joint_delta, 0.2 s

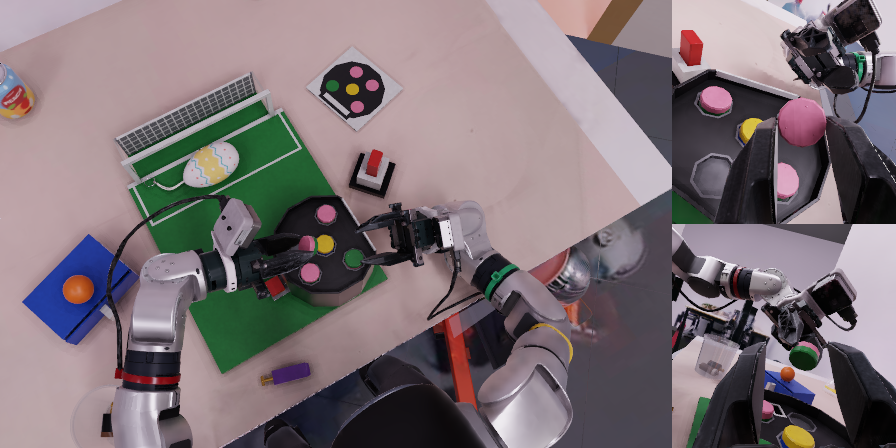R joints -25 -42 26 26 75 -51 86, 262 -113 169, 13 89 44, 86 -32 39, 36. L joints -75 40 -47 23 -65 42 -63, 304 -38 167, -17 -94 -31, -90 2 44, 26. Camera 93 36 915, 27 -17 -95, -52 -85 0

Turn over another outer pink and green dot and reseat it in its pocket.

R493487532500518483493501 L429485444534574510479474
